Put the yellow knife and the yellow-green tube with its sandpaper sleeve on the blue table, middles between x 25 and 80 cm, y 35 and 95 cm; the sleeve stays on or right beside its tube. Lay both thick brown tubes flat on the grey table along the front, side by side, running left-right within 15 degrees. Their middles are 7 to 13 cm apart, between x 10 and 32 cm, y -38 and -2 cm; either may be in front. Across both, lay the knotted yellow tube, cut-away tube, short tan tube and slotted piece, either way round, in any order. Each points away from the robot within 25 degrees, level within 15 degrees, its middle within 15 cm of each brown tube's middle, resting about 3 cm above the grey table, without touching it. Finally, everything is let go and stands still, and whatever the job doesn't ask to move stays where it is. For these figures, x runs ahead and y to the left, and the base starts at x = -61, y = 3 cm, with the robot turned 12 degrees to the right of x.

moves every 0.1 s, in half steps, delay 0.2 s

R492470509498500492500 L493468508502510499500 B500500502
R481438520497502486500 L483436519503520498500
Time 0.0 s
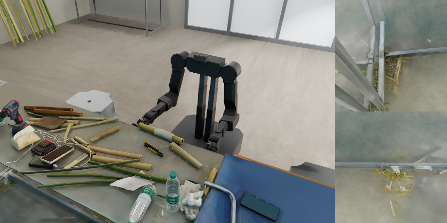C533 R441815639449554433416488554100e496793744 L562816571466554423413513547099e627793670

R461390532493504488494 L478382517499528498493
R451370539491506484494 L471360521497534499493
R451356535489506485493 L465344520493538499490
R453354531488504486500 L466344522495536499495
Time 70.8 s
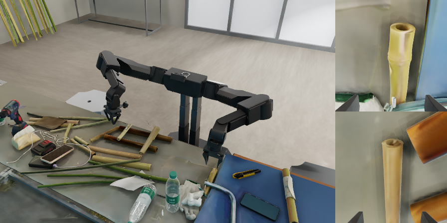C533 R414741583487598487566498425047e403664651 L554741494491598483591501459050e618678547

R460554479e482548476 L494550522
R469552481e481554479 L489540522503506498500
R485552486 L491536521505506497500
R485536490 L486524520503506498500e498518492
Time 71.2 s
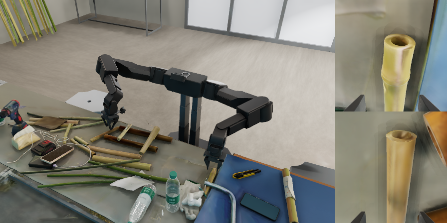C533 R409752580486598489567501426043e401669647 L555749493492598482592501461043e618681546

R485524490 L479518523504506500500e495516491
R487510493 L470508524501506502500
R488504495e491520505 L467504528503506501500
R489504497500504500464e491522505 L466504529503508501500
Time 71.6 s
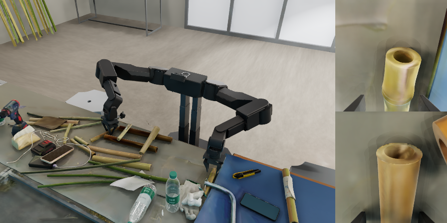C533 R409757579487599489567500426043e399675645 L555752494493598482593500462043e617683545

R492504498499504498464 L460504527503508501500
R488502502500504500478 L460502527503508501500
R488502502500504500486 L460504527504510500500
R488502502500504500486 L466498529504510500500
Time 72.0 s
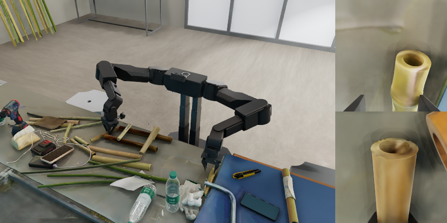C533 R409757578487598488567500426021e399677645 L552752495493598482593500463043e616683544

R488502502500504500486 L471490526504508500500
R490490503 L485482513503508501500
R494476501 L494478501501508502500
R497450499 L507476484
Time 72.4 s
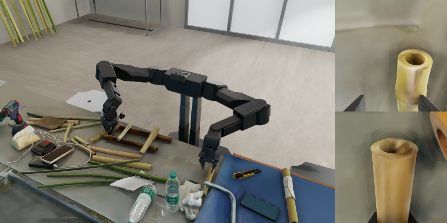C533 R408757578488598488566499425021e399676646 L550751497493598484592500461043e615683544

R495434496 L517480477
R496434489495498503490 L523484468
R500448491 L518488476498494501500
R502460495e506486506 L510492485
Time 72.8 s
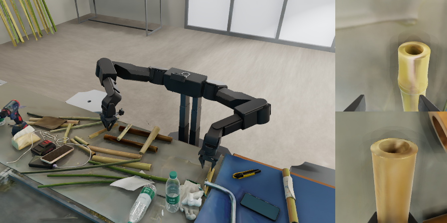C533 R408748579488599489565500424021e400672648 L551749495491598485590501457043e615682544

R500460491e504488507 L507494492
R506464490 L505494493
R503464489 L505494493
R503466489495498503490 L503496494
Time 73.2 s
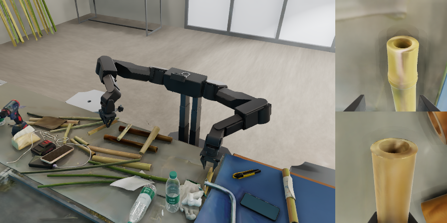C533 R407743580488599490565500424021e401669650 L551748494491598484591501458043e616682545

R501470490 L502498496
R502472492
R500470491
R501478493
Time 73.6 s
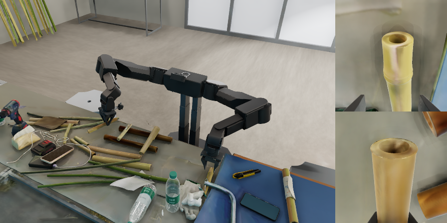C533 R408740579489599489565499424021e401667650 L552747493491598484591501459043e616681545

R501484493
R502488492
R502488492
R502488492
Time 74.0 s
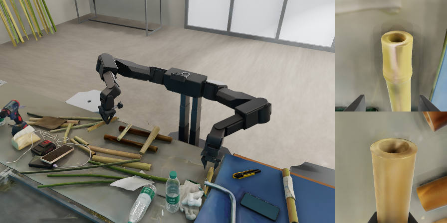C533 R407739579488599489565499424021e401666651 L552747493491598484591501459043e616681545

R502488492
R503490494
R502494495
R501498497
hold
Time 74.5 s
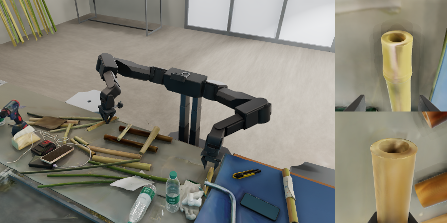C533 R407737579487599489565499424021e402665651 L552747493491598484591501459043e616681545

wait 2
R520482495500492500490 L505506513498498492495
R540464489500486500490 L512512525494496485495
R557454484499480503490 L507520533494502485495
R571464487501476502490 L492528543499508489500
R556482494502482499490 L491522533498508492500
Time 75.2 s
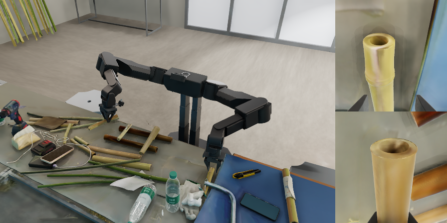C533 R413730576488598487571500429021e404662649 L556749494500598481594493466037e616681545

R556488494500482500490 L488526523500510496500
R567490492502480499490 L488532519501510497500
R583494488502476499490 L491540517503508498500
R584496487500476500490e514498464 L491542517503506498500
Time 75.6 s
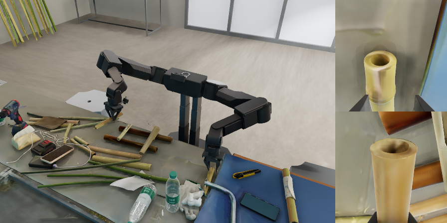C533 R422728574489598486577500437021e407658646 L556751495502598479593491466036e615681544

R579506490502476499490 L492530514503506498500
R580516491502476499490 L494524517505504497500e499520494
R574540493503476498490 L492514514503504498472e502518496
R569552496503476498490 L488508511501504502472
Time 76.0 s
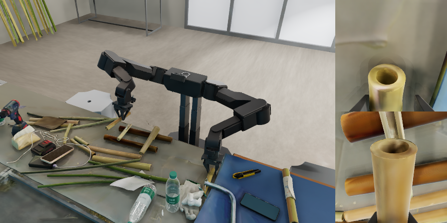C533 R438726569490598482586500450021e410658638 L556756495502598480593490464030e615683543

R554566502505478497490 L490504510500504500484
R550570504505476497490 L492504509500506500484
R533570506505484497490 L493504508500504500484
R521570509503492498490 L495504507
